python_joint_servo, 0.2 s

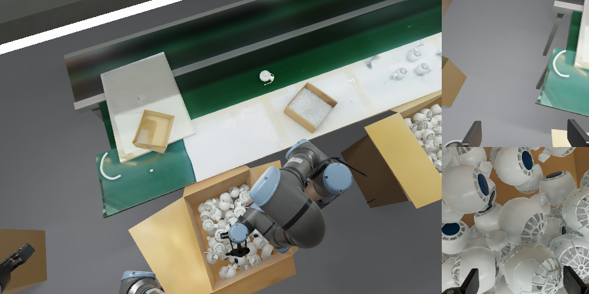R joints 11 -132 -134 -5 90 -54, 50 -44 -54, 0 0 -100, 42 91 0, 88. L joints -44 -53 -110 -86 70 41, 372 537 544, 49 0 -87, 2 -100 1, 87. Camera 81 22 1379, 26 -18 -95, -57 -82 0
right.servo_j([0.190, -2.299, -2.332, -0.084, 1.569, -0.951])
right.gripper.move(0.088)
left.servo_j([-0.761, -0.919, -1.928, -1.495, 1.216, 0.708])
left.gripper.move(0.087)

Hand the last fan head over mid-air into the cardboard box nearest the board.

right.servo_j([0.093, -2.042, -2.336, -0.337, 1.569, -1.048])
